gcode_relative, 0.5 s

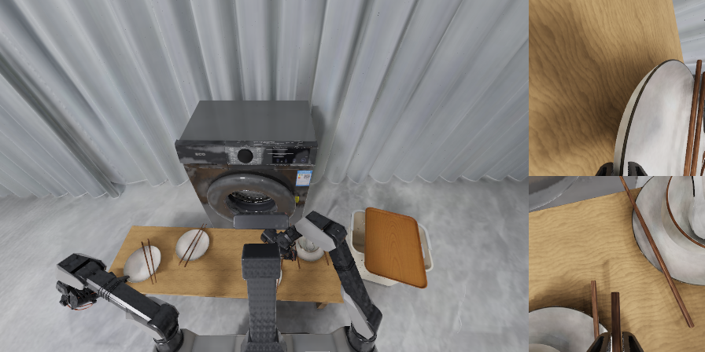R 264 -87 409, 16 -6 -99, -26 -96 1, 3. L 188 656 361, 58 -40 -71, 60 -38 70, 5. Camera -90 -29 1393, 66 2 -75, 0 -100 -3

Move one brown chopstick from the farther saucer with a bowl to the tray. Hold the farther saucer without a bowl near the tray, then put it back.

T1 G91 G1 X-0.1 Y0.2 Z1.9 A0.0 B0.0 C0.0 S0.0
T2 G91 G1 X-0.6 Y0.0 Z-0.6 A0.0 B0.0 C0.0 S0.0
